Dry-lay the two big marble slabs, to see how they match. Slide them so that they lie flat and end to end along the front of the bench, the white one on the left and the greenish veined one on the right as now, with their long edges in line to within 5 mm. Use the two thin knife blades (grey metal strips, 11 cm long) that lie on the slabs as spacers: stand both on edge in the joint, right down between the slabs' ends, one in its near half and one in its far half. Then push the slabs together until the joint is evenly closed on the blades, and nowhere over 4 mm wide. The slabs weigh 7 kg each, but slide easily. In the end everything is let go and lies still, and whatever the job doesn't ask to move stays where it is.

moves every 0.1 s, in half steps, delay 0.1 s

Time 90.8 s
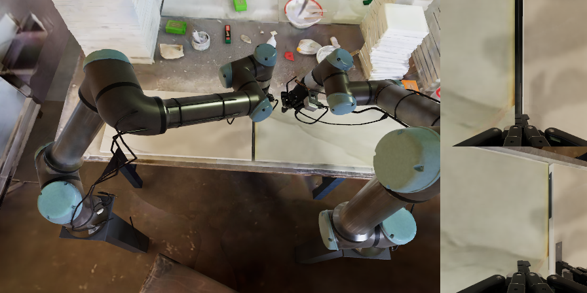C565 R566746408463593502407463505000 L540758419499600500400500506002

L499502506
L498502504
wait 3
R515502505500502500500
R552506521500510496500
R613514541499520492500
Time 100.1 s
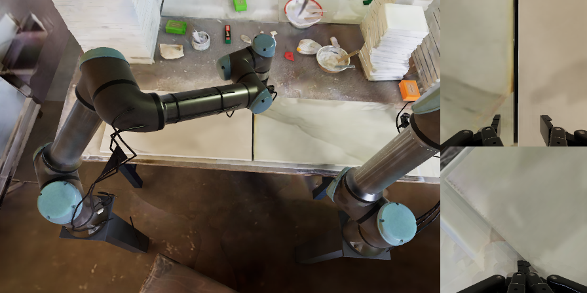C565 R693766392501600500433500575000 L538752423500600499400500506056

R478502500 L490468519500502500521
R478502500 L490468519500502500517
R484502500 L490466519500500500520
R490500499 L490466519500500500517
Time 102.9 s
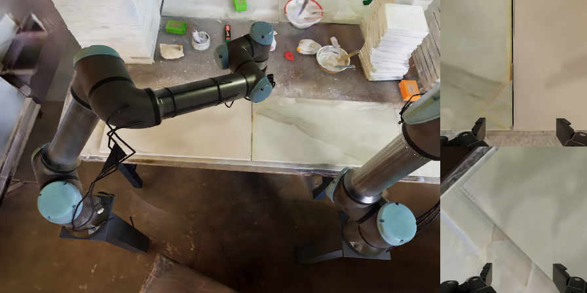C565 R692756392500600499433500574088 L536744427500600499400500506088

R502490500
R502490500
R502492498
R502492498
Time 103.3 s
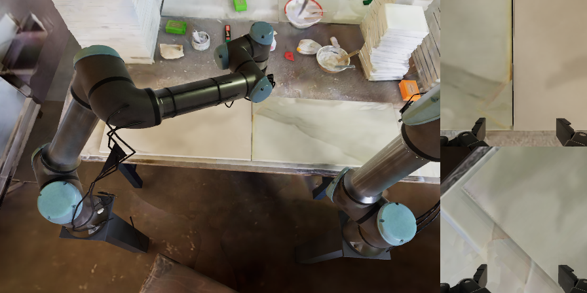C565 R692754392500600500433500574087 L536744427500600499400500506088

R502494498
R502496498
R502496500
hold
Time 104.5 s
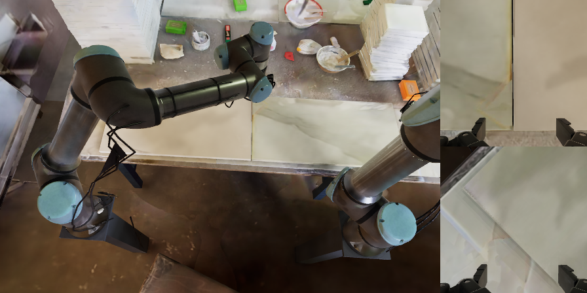C565 R692754392501600500433500574087 L536744427500600499400500506088

hold
hold
hold
hold
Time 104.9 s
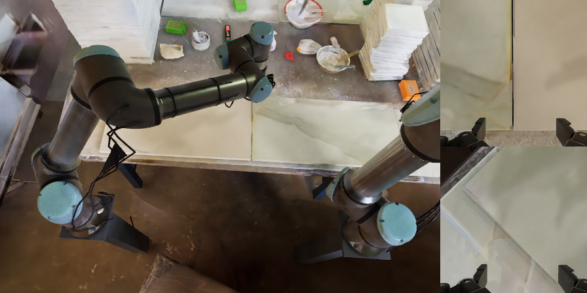C565 R692754392501600500433500574087 L536744427500600499400500506088

done
